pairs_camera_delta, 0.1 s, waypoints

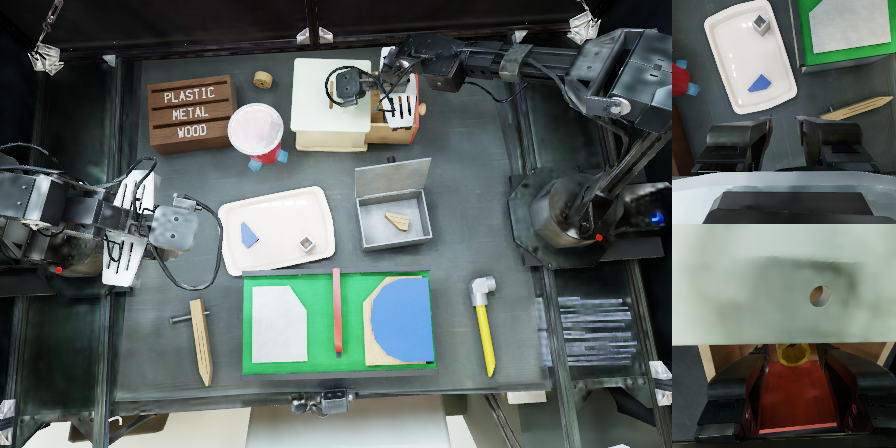R 115 -237 875, -1 11 99, -7 -99 11, 45. L -241 26 648, 30 23 92, -11 97 -21, 22. Camera 852, -1 -21 -98

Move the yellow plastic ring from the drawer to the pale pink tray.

R: position x=+4 y=+2 z=+4 rotation rx=-0.4 ry=+0.3 rz=+0.2 grip=-45 | L: position x=+0 y=+0 z=+1 rotation rx=+0.0 ry=-0.2 rz=+0.1 grip=+1
